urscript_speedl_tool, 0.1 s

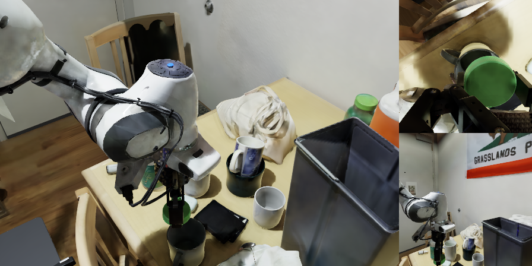R -49 620 468, -1 100 -3, -7 3 100, 60. Camera 782, 0 65 76, 100 0 0

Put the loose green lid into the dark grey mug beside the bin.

speedl(in_tool([-0.007, -0.007, 0.034, 0.00, 0.00, 0.00]), a=5)
rq_move(195)
